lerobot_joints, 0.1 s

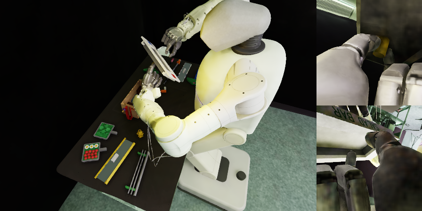R joints 149 -55 -71 118 -86 -54 27, 368 -82 359, 14 75 -64, -37 -56 -74, 28, tips -32 -78 199, -28 -110 199, -15 -76 100, 4 -80 92, 22 -87 79. L joints 73 -43 -4 87 31 46 -8, 418 6 344, -23 -51 83, 19 -86 -48, 13, tips -30 93 190, -30 115 191, -12 79 98, 5 80 91, 24 86 80. Camera 148 690 863, 22 -61 -76, -94 -34 0
{"right_j1.pos": 149.2, "right_j2.pos": -55.2, "right_j3.pos": -70.8, "right_j4.pos": 117.6, "right_j5.pos": -85.5, "right_j6.pos": -53.6, "right_j7.pos": 27.2, "right_grip.pos": 29, "right_thumb_x.pos": -31.7, "right_thumb_y.pos": -78.2, "right_thumb_z.pos": 199.3, "right_index_x.pos": -27.9, "right_index_y.pos": -110.4, "right_index_z.pos": 198.5, "right_middle_x.pos": -15.5, "right_middle_y.pos": -75.8, "right_middle_z.pos": 99.7, "right_ring_x.pos": 3.7, "right_ring_y.pos": -80.2, "right_ring_z.pos": 92.2, "right_little_x.pos": 22.1, "right_little_y.pos": -87.1, "right_little_z.pos": 79.2, "left_j1.pos": 72.7, "left_j2.pos": -43.0, "left_j3.pos": -3.7, "left_j4.pos": 86.9, "left_j5.pos": 31.5, "left_j6.pos": 46.0, "left_j7.pos": -8.4, "left_grip.pos": 14, "left_thumb_x.pos": -29.7, "left_thumb_y.pos": 93.4, "left_thumb_z.pos": 190.3, "left_index_x.pos": -30.4, "left_index_y.pos": 115.2, "left_index_z.pos": 191.2, "left_middle_x.pos": -12.2, "left_middle_y.pos": 79.2, "left_middle_z.pos": 97.7, "left_ring_x.pos": 5.3, "left_ring_y.pos": 80.2, "left_ring_z.pos": 91.2, "left_little_x.pos": 24.5, "left_little_y.pos": 85.7, "left_little_z.pos": 80.5}

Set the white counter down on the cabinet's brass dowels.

{"right_j1.pos": 147.0, "right_j2.pos": -53.4, "right_j3.pos": -69.8, "right_j4.pos": 117.1, "right_j5.pos": -86.3, "right_j6.pos": -54.9, "right_j7.pos": 25.0, "right_grip.pos": 32, "right_thumb_x.pos": -31.6, "right_thumb_y.pos": -78.3, "right_thumb_z.pos": 199.2, "right_index_x.pos": -27.9, "right_index_y.pos": -110.3, "right_index_z.pos": 198.5, "right_middle_x.pos": -15.4, "right_middle_y.pos": -75.7, "right_middle_z.pos": 99.7, "right_ring_x.pos": 3.7, "right_ring_y.pos": -80.2, "right_ring_z.pos": 92.2, "right_little_x.pos": 22.0, "right_little_y.pos": -87.3, "right_little_z.pos": 79.1, "left_j1.pos": 72.7, "left_j2.pos": -43.0, "left_j3.pos": -3.7, "left_j4.pos": 86.9, "left_j5.pos": 31.5, "left_j6.pos": 46.0, "left_j7.pos": -8.4, "left_grip.pos": 1, "left_thumb_x.pos": -29.8, "left_thumb_y.pos": 93.3, "left_thumb_z.pos": 190.4, "left_index_x.pos": -30.2, "left_index_y.pos": 114.5, "left_index_z.pos": 190.9, "left_middle_x.pos": -12.3, "left_middle_y.pos": 79.3, "left_middle_z.pos": 97.6, "left_ring_x.pos": 5.3, "left_ring_y.pos": 80.3, "left_ring_z.pos": 91.1, "left_little_x.pos": 24.5, "left_little_y.pos": 85.7, "left_little_z.pos": 80.5}
